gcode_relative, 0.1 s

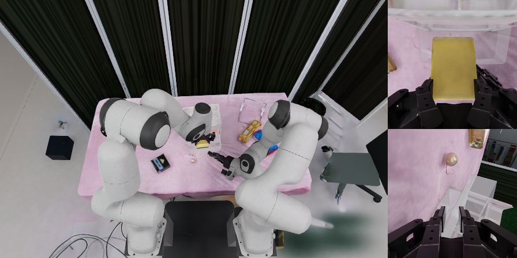R 398 -75 72, 56 76 -33, -4 42 91, 20. L 404 -18 210, 0 0 -100, 12 -99 0, 53. Camera -181 -4 1350, 51 2 -86, 0 -100 -3

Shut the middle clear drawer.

T1 G91 G1 X-2.6 Y-0.4 Z0.0 A0.0 B0.0 C0.0 S0.2
T2 G91 G1 X0.5 Y-0.1 Z-3.5 A0.0 B0.0 C0.0 S13.5
